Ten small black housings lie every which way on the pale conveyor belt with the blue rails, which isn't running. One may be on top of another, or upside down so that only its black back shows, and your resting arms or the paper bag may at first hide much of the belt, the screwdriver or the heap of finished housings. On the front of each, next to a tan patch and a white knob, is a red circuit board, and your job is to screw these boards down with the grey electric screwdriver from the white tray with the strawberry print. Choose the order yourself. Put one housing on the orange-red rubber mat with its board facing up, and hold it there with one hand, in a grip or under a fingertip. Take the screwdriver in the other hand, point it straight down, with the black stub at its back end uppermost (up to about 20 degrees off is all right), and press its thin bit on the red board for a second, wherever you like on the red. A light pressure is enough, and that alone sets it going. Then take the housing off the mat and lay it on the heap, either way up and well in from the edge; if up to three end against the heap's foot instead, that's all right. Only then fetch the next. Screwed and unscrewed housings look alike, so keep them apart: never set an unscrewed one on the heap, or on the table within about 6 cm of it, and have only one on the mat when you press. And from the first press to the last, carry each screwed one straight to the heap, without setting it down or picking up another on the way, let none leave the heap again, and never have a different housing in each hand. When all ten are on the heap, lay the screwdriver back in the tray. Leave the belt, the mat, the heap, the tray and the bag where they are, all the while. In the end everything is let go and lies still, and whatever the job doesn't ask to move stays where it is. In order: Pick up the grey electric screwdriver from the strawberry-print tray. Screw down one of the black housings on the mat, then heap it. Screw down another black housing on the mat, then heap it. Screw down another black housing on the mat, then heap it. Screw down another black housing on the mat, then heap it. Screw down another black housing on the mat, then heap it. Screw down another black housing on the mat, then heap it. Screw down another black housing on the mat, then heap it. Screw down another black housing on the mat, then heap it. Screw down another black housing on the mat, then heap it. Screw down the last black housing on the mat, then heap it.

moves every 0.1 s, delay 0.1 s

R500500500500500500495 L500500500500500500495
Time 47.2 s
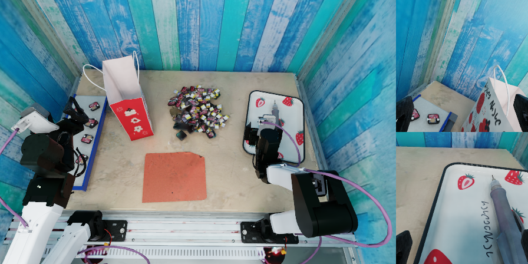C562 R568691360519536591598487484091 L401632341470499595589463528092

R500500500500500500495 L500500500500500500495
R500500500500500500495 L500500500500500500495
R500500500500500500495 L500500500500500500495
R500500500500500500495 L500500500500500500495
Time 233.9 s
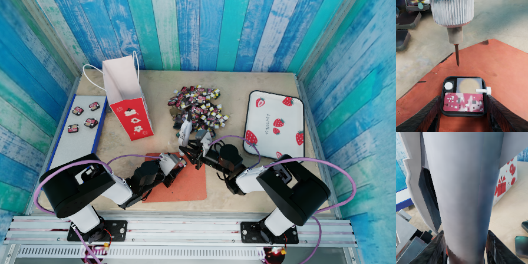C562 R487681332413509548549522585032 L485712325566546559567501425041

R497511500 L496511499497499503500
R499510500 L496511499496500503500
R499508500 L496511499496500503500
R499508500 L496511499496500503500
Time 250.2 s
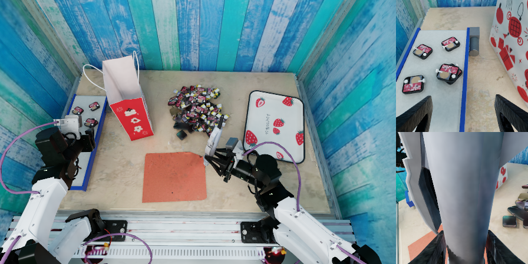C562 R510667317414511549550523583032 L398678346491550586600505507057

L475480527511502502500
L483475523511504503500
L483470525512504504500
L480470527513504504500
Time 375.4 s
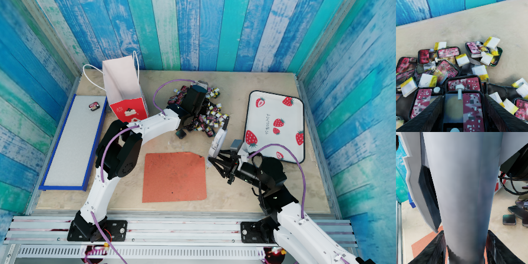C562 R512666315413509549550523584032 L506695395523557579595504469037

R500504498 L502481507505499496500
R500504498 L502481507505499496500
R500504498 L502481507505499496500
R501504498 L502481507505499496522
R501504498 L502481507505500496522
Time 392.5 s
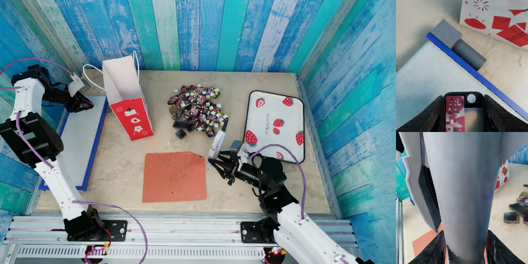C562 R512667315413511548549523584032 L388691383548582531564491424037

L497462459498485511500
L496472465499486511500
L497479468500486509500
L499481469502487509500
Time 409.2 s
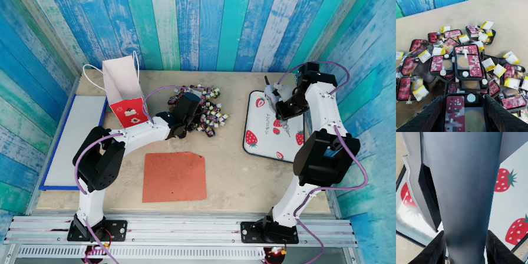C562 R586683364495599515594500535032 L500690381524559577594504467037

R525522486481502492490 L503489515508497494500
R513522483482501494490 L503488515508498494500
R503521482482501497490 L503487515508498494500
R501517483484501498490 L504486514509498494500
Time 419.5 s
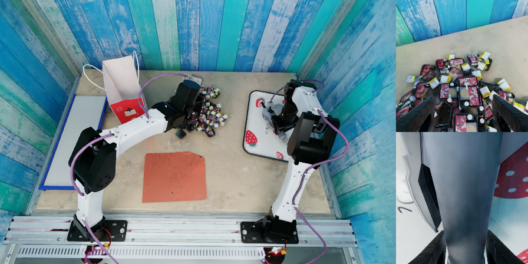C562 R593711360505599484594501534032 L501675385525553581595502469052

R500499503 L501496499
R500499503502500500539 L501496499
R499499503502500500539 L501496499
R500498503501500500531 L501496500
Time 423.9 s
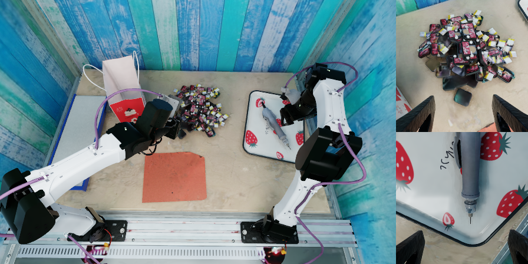C562 R592682357498600502594501534069 L482666351530564570591501459052

R500497502 L500512496
R500497502 L500512496
R500497502 L500512496
R501497502 L500512496
R501497502 L500512496
R500497502 L501510497
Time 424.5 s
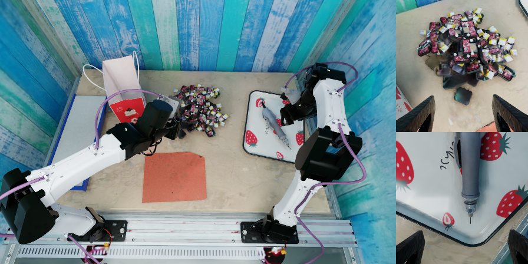C562 R592682357498600502594501534069 L481668351530565570591502459052

R500498502 L502505498
R501498501 L503503499
R500498501 L502503499
R500499501 L502503499
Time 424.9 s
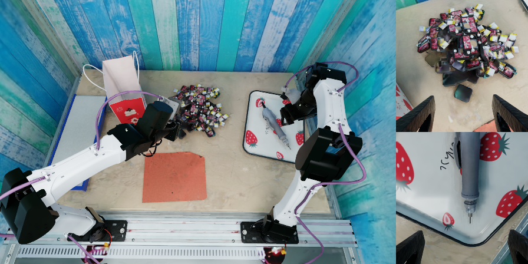C562 R592681357498600502594501534069 L481669350530566569591501459052

L502503500
R500499501 L502503499
L502503499
L502503500
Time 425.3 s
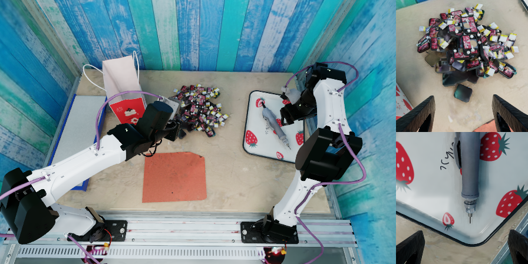C562 R592681357498600502594501534069 L481669350530566569591501459052

L502502500
L502502500
L502503500
L502502500
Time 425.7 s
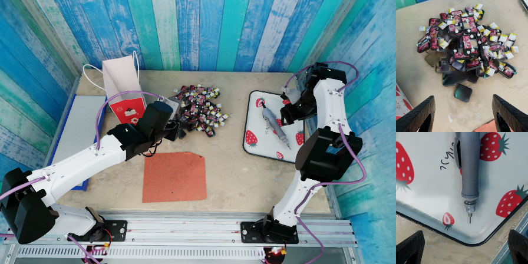C562 R592681357498600502594501534069 L481669350530566569591501459052

L502502500
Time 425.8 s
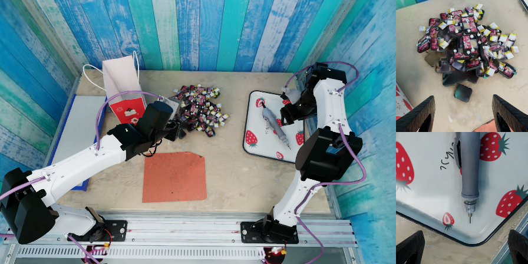C562 R592681357498600502594501534069 L481669350530566569591501459052

done
